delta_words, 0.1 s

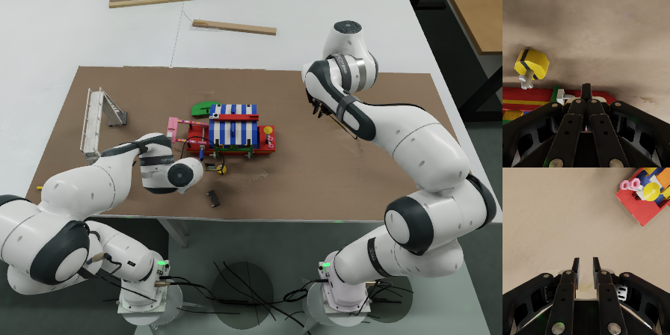R 250 847 656, 0 100 0, -70 0 71, 20. L -178 1066 555, 4 85 52, -100 5 -1, 0. Camera 1126, 2 89 46, 100 -2 0

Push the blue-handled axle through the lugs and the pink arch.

R right 0 tipaway 0 close 1 L left 5 up 4 tipaway 1 ccw 1 close 1
